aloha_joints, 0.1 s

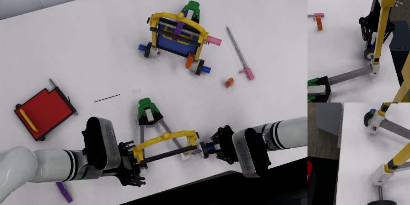R joints 2 112 -104 -73 59 59 260, 255 -129 37, 16 53 -83, 98 2 20, 14. L joints -37 -89 144 69 72 45 -102, 259 55 107, -7 -63 -77, -99 -2 11, 10. Camera 163 50 978, 25 -7 -97, -27 -96 0
[-0.653, -1.560, 2.512, 1.203, 1.259, 0.784, -1.788, 0.16, 0.039, 1.954, -1.822, -1.270, 1.036, 1.026, 4.532, 0.22]

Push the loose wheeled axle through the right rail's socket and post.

[-0.653, -1.560, 2.512, 1.203, 1.259, 0.784, -1.788, 0.00, 0.048, 1.959, -1.824, -1.259, 1.036, 1.021, 4.524, 0.00]
